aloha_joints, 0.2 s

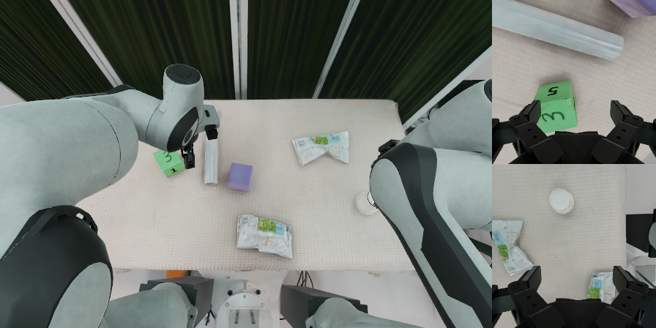R joints -1 -41 0 -154 0 113 46, 327 -254 304, 0 0 -100, -100 3 0, 85. L joints 20 2 -25 -142 15 135 7, 441 243 129, -12 17 -98, -92 -39 4, 85. Camera 123 34 872, 38 2 -93, 8 -100 1
[0.355, 0.034, -0.429, -2.475, 0.257, 2.361, 0.115, 1.00, -0.017, -0.721, 0.001, -2.693, 0.007, 1.970, 0.795, 1.00]

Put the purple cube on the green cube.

[0.293, -0.025, -0.484, -2.521, 0.120, 2.407, 0.305, 1.00, -0.017, -0.721, 0.001, -2.693, 0.007, 1.970, 0.795, 1.00]
